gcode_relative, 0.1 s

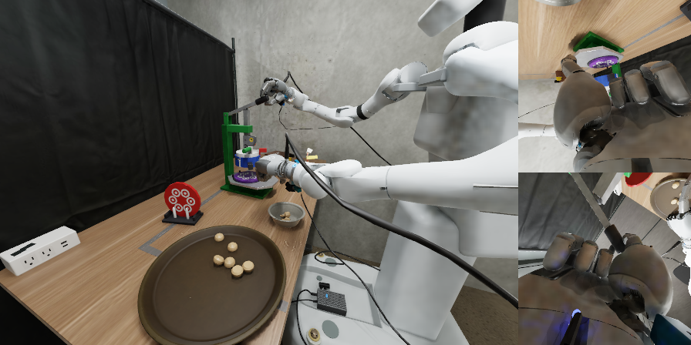R 545 2 437, 31 77 -56, -35 -45 -82, 23, tips -19 -140 243, -17 -173 243, -3 -140 142, 17 -141 135, 35 -148 125. L 476 145 147, 36 -43 -83, 91 -4 42, 94, tips -73 113 223, -75 225 223, -30 149 127, -9 151 124, 10 157 116. Camera 279 780 407, 33 -88 -34, -94 -35 -1

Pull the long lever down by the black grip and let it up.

T1 G91 G1 X-1.8 Y1.2 Z-0.8 A-0.1 B0.0 C0.4 S0.0
T2 G91 G1 X4.2 Y12.4 Z4.1 A-2.0 B0.4 C1.9 S95.3
